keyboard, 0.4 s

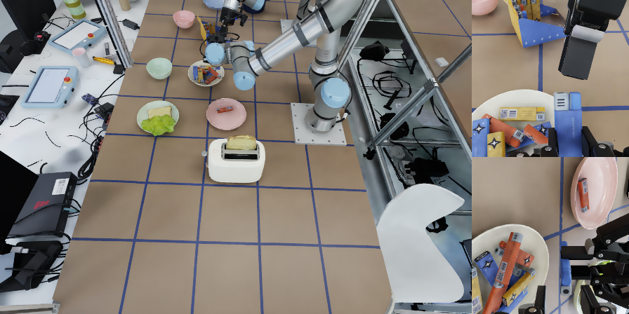R -40 821 1093, -27 69 -67, 0 -70 -71, 34. L -46 862 1034, 1 71 70, 100 -1 0, 25. Camera 999, 5 87 49, 100 -5 0

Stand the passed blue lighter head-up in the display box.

L> d1 f2 s1 x25
